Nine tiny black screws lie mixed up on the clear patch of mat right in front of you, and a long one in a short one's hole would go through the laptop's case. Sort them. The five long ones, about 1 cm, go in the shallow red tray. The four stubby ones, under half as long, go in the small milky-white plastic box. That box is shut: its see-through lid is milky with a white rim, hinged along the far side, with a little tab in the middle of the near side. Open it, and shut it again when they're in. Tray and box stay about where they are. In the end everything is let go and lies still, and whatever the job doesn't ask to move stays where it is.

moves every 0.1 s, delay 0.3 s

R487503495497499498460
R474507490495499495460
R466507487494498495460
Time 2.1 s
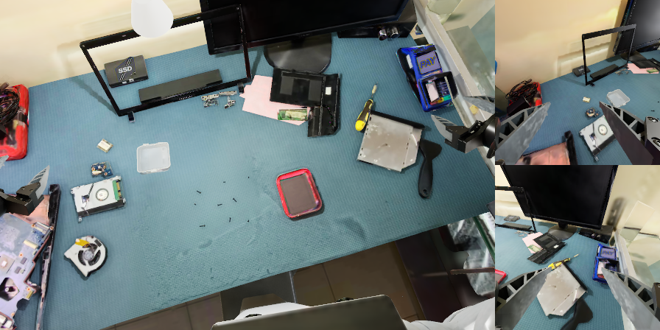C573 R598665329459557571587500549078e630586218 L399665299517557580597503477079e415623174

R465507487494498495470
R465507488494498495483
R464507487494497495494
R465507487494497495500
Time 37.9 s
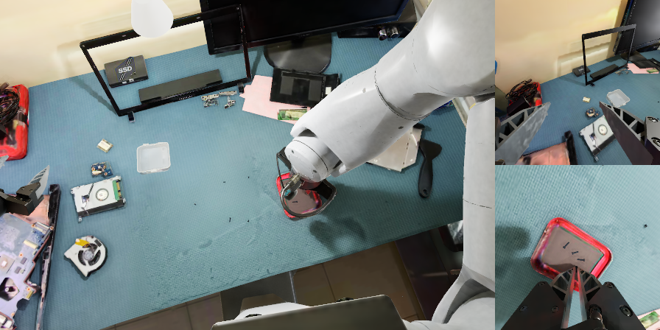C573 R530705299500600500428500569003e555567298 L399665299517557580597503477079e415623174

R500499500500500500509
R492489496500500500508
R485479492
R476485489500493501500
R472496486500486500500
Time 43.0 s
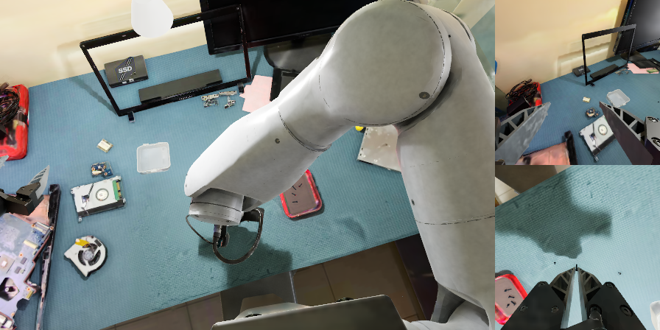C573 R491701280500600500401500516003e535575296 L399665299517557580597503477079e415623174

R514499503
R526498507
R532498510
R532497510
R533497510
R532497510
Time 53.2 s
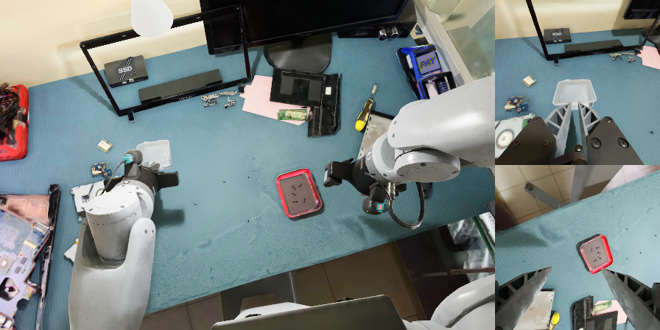C573 R548682291479598497403480516078e589548280 L447695308494578563599499511010e443654191

L499495503494501500490e468489520
L496494504494501501490
L497494504494501501500
L498494504493501501500e476489525
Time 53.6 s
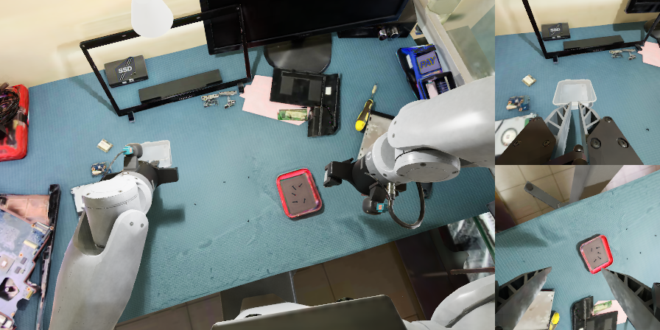C573 R548682291479598497403480516078e589548280 L447694308495582557599500510005e430651197

L497494505493501501500e477488527
L500500500500500500500
L500500500500500500500
L501502495497501500500
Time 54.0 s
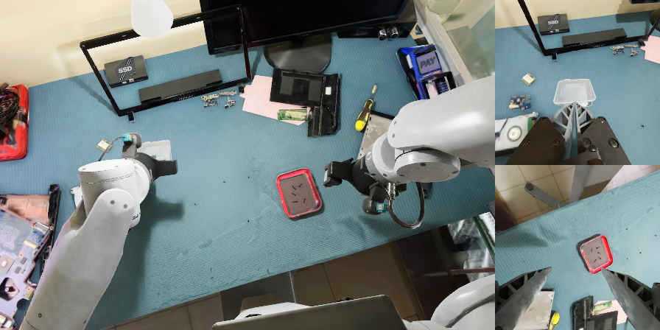C573 R548682291479598497403480516078e589548280 L447692309495588547600500509000e422647206

L499498503
L500499501
hold
hold
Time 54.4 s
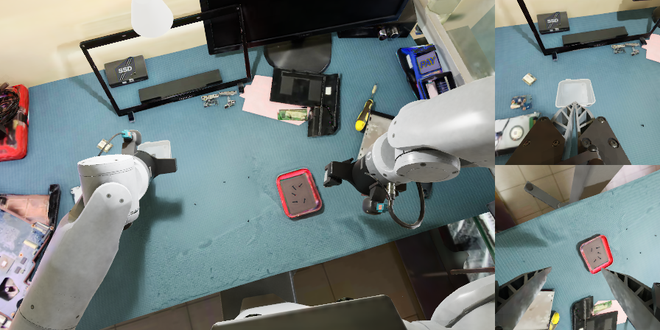C573 R548682291479598497403480516078e589548280 L447692309495589546600500509000e419646209

L500499499502507504527
L501499498505513508527
L500501494505515510518e467468497
L500502494504516510500e464462502
L497500495504516512500
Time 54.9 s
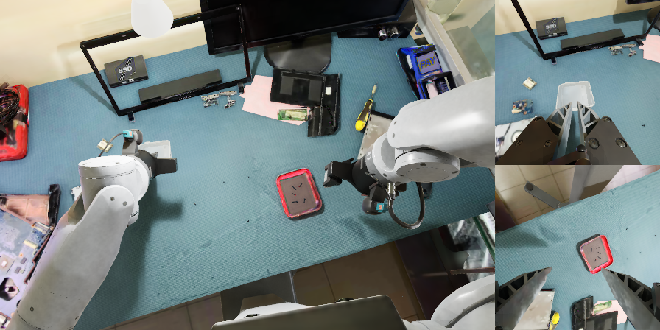C573 R548682291479598497403480516078e589548280 L447691310495587550600504503016e417644208

L498500496505515512500
L500500495505515511500e481473504
L500500495505514512500e483474505
L499500496505514513500
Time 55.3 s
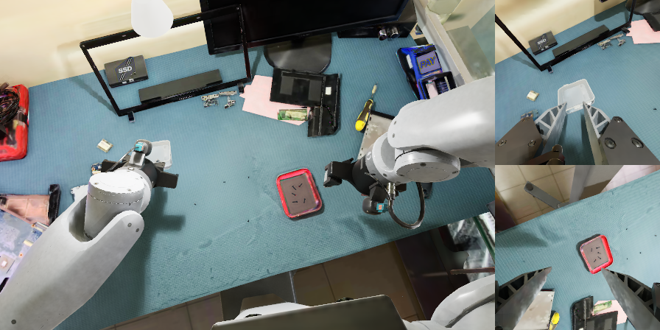C573 R548682291479598497403480516078e589548280 L448691308494581558596519482026e406632208

L501501495504514512500
L500500495504513512500
L500500496505513513500
L501501496505513513500
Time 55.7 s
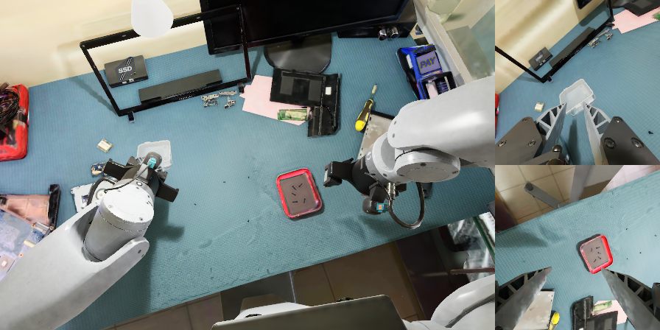C573 R548682291479598497403480516078e589548280 L448691307494575566586538465026e400623209

L501502495504512513500
L501502495504512513500
L500502495504512514500
L499504496505511514500
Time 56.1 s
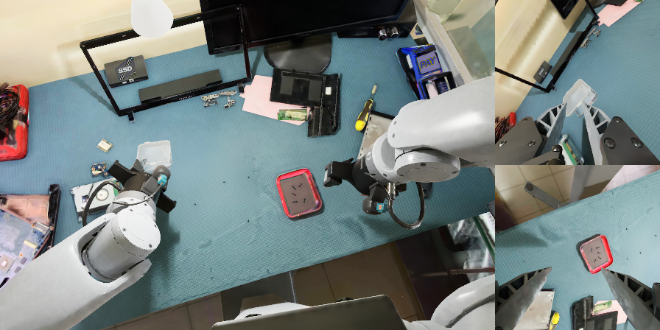C573 R548682291479598497403480516078e589548280 L448691307493567574569556455026e398619210

L498505496504510515500
L499505496504510515500
L500504498504510515500
L499506497504509515500
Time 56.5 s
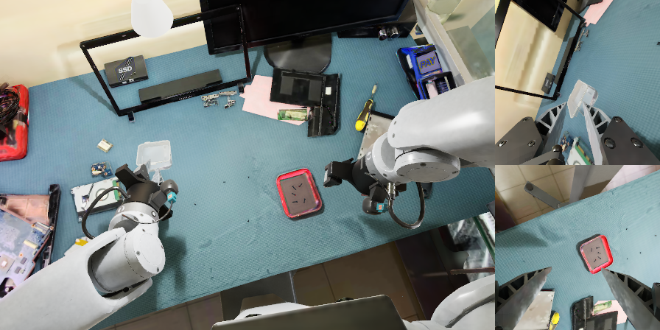C573 R548682291479598497403480516078e589548280 L448691306493559580548573450026e398618210

L500504498505509515500
L500505498504508516500
L500505498504508516500
L500504499502505508500
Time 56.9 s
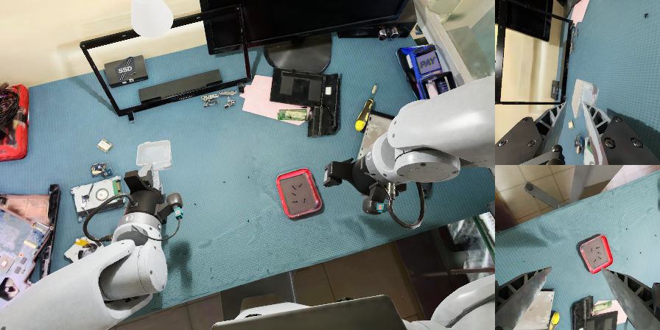C573 R548682291479598497403480516078e589548280 L448691305493551586522585452026e398619211

L499503498
hold
hold
hold
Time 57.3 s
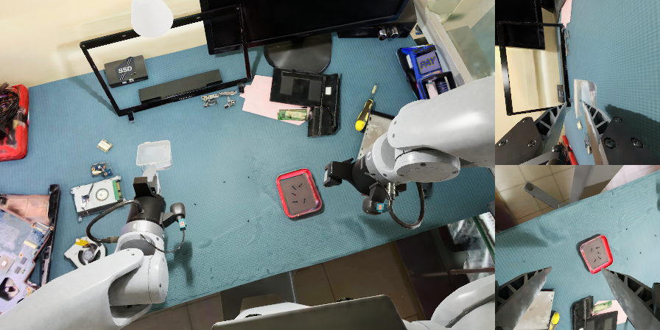C573 R548682291479598497403480516078e589548280 L448693305493545589504589455026e399620212

L498504504
L498507508
L498506510
L499504508
L500502505
L500501505
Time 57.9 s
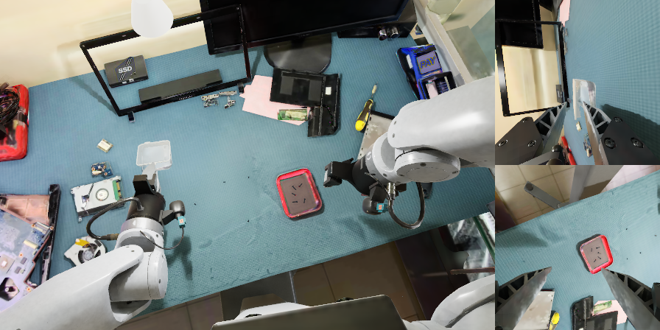C573 R548682291479598497403480516078e589548280 L447694307493546589504589454026e399621213

L500500506
L500500507
L500500508
L500500508
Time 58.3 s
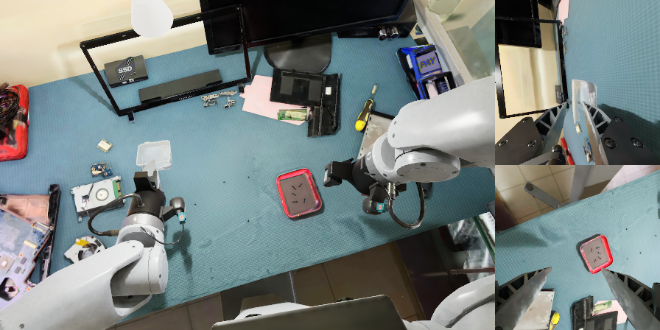C573 R548682291479598497403480516078e589548280 L447696308493546589504589454026e399622214

L500499505
L500499503501500500494
L500499502501500500494
L500499502500500500488
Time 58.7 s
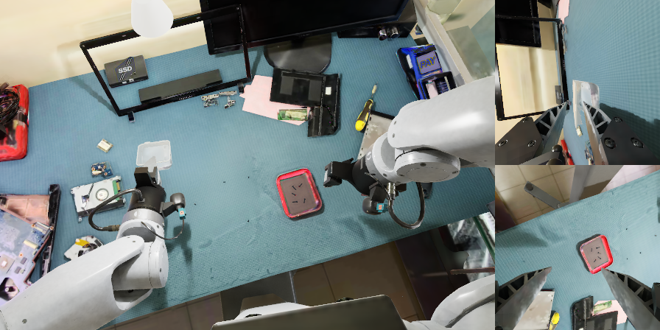C573 R548682291479598497403480516078e589548280 L447696311493546589504589454026e400623215

L500500501500500500488
L500499501501500500490e501502496
L500499501501500500493
L501501500499500500495
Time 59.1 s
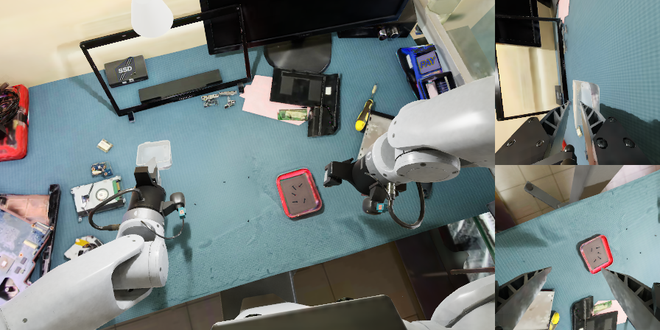C573 R548682291479598497403480516078e589548280 L447696311493546589504589454014e400623215

L501501500499500500495
L500500500500500500495
L500500500500500500504
hold
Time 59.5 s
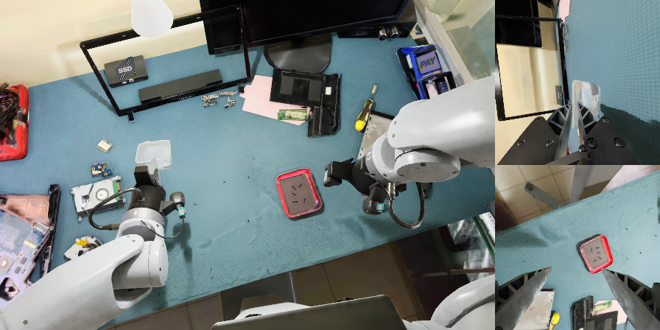C573 R548682291479598497403480516078e589548280 L447696311493546589504589455007e400623214

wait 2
L500495503496500500500
L500491505492500499500
L499488507490500499500
L498487508489500499500
L498487510488500499500
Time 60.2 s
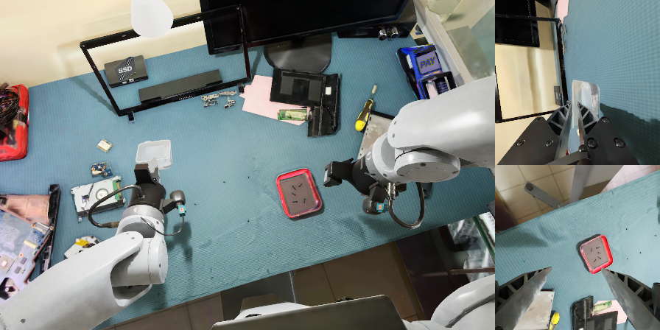C573 R548682291479598497403480516078e589548280 L447695311493550586504587450007e399622215

L497488510488500499500
L497488511489500499500
L498489511488500499500
L499489511488500499500
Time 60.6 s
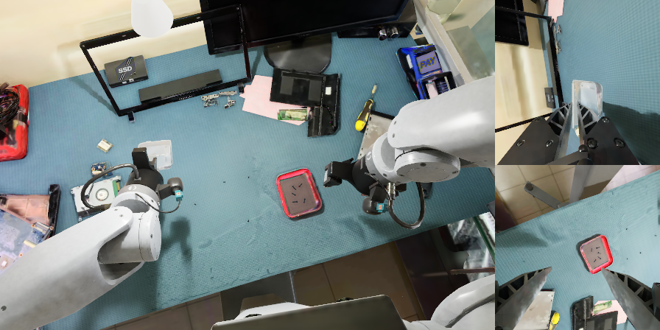C573 R548682291479598497403480516078e589548280 L447693313495566574505575434007e397617219

L499490512489500499500
L499492512488500499500e504502518
L500493511488500499500e505504520
L500492513489500498500
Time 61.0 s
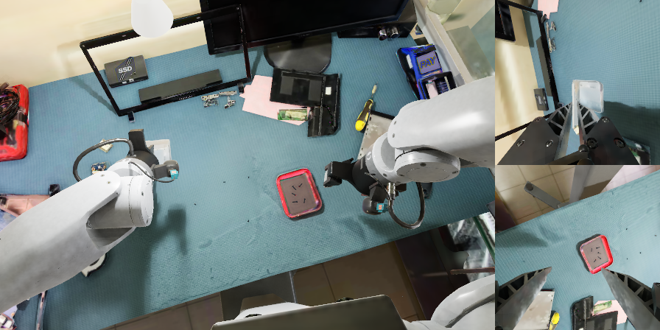C573 R548682291479598497403480516078e589548280 L447690315495580559506560420007e397615225

L500493512490500499500
L499494510494499500500
L500496508493500499500
L500498506491500499500
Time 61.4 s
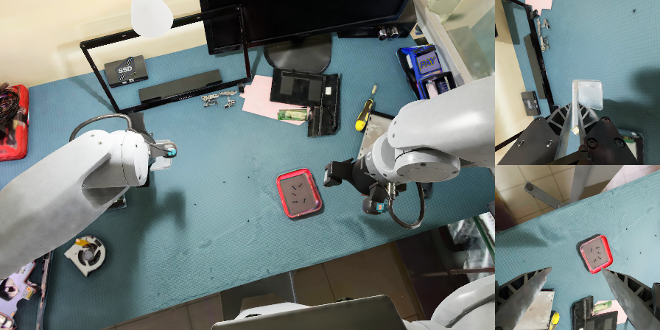C573 R548682291479598497403480516078e589548280 L446689317497591542507542410007e399615233

L500497508493500499500
L501498506491501499500
L499498505489500499500
L500497506495500500500
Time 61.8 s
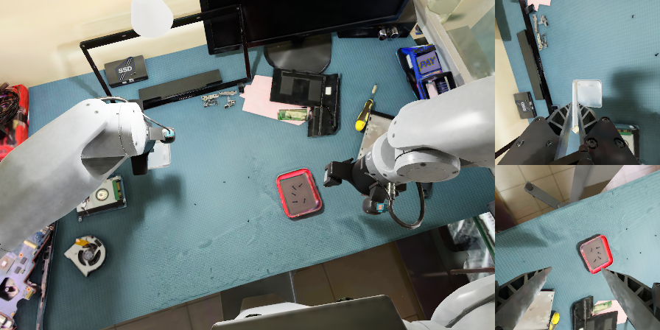C573 R548682291479598497403480516078e589548280 L446688320498595531508531405007e401614240

L500498504
hold
hold
hold
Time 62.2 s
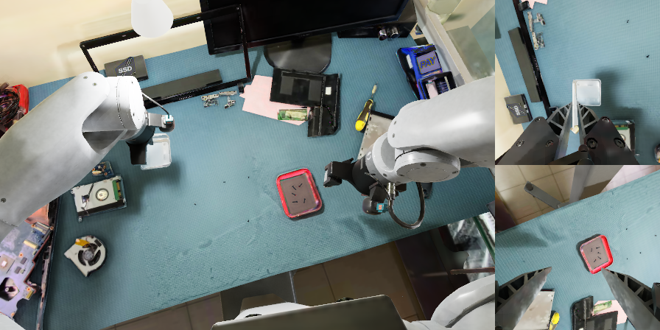C573 R548682291479598497403480516078e589548280 L446687321498598521508521403007e403614246

L501500501500500500514
L501500501500500500514
L500500500500500500509
hold
hold
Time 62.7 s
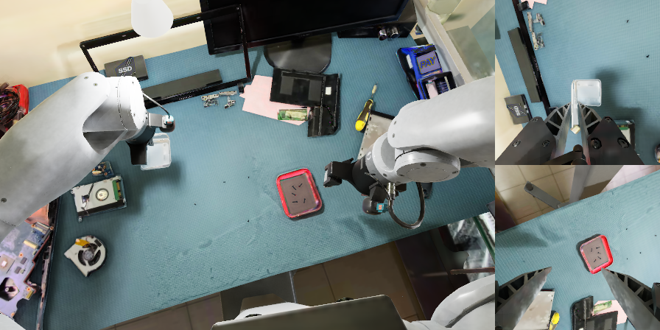C573 R548682291479598497403480516078e589548280 L446687321498598521507521403014e403613246

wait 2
L502489498
L504477495
L514481494499501500495
L523491493497502500495
L530499490496503500500
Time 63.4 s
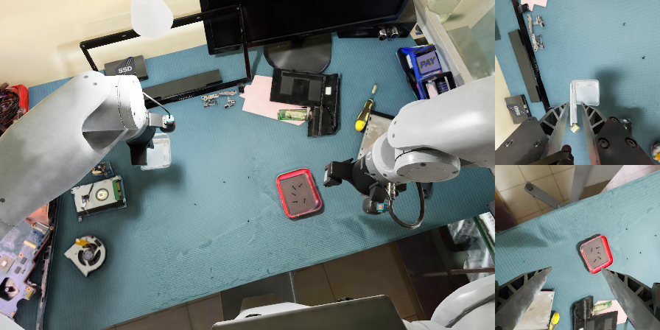C573 R548682291479598497403480516078e589548280 L447685320498598520507520402019e403613246

L531501490497503500500
L529506490496503499500
L528510490496503499500e509497516
L525514490496503500500e510497516
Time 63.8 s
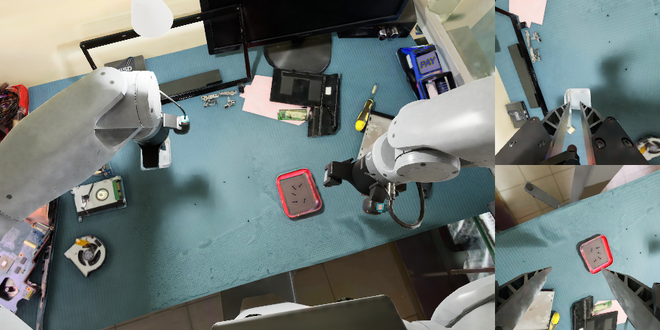C573 R548682291479598497403480516078e589548280 L456681316498599516506516401015e405612250

L522516491496503501500
L524518490496503500500
L524519489496503500500
L524519489496503500500
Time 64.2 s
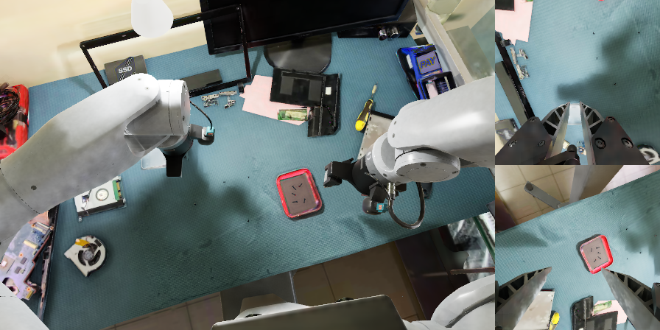C573 R548682291479598497403480516078e589548280 L466686311499599510502510401015e409612256

L524519490496503499500
L515512494497501499500e509501509
L512510494498501500500e507499508
L512510496
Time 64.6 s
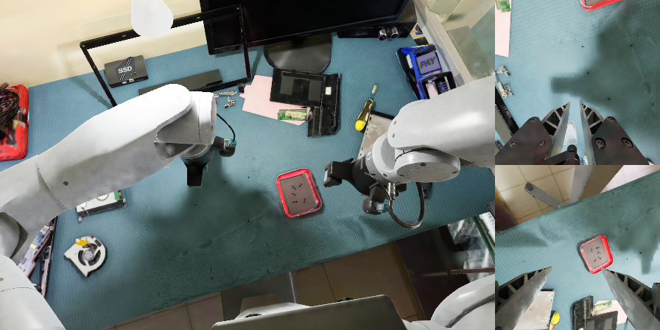C573 R548682291479598497403480516078e589548280 L475693307500600505497505400015e414616260

L515511494499501500500
L512510494
L510508496499500500500
L508507496
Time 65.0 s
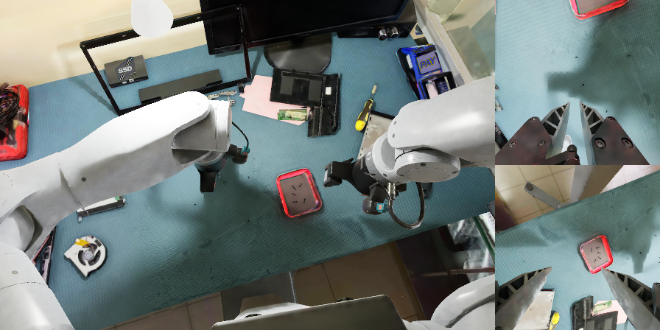C573 R548682291479598497403480516078e589548280 L481697305500600503496503400015e417617263

L507506497499501500500
L505505497
L505504498
L505504498
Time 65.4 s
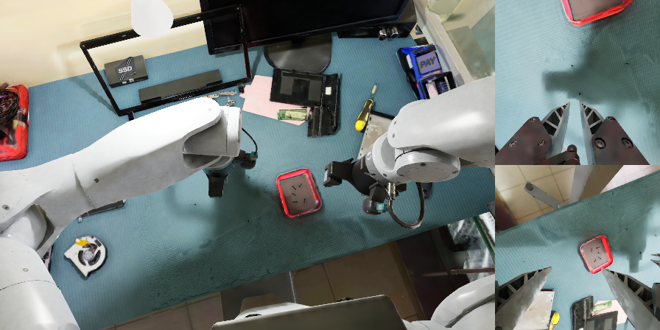C573 R548682291479598497403480516078e589548280 L484700303500600501496501400015e420619264

L505504498
L504504498
L503503499
L502501499
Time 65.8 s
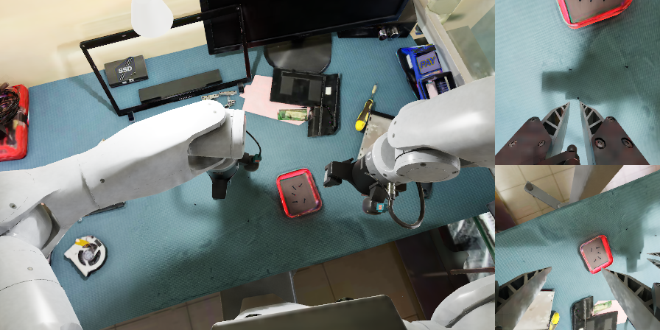C573 R548682291479598497403480516078e589548280 L486701302500600501495501400015e421620264

hold
hold
L501503499
L500505499
